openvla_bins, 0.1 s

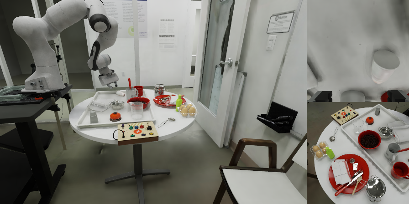R -338 -132 1309, 49 86 11, 37 -32 87, 60. Camera 441, 0 -94 -35

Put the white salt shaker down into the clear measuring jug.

128 127 134 127 130 127 205
